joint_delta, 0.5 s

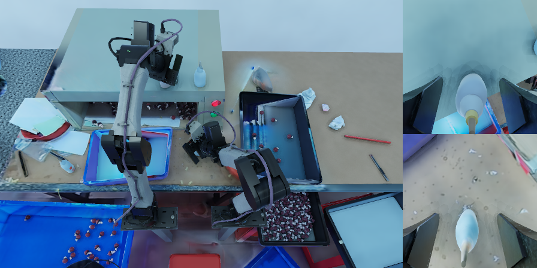R joints 21 83 28 11 -21 -19, 283 -8 29, 49 57 -66, 75 -66 -1, 81. L joints -5 108 126 -68 16 17, 441 95 309, 60 -33 -72, -47 -88 1, 78. Camera -159 -4 926, 50 -3 -87, -3 -100 2

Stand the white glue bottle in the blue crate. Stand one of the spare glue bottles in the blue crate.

R500501499500500500441 L500500500500500500441
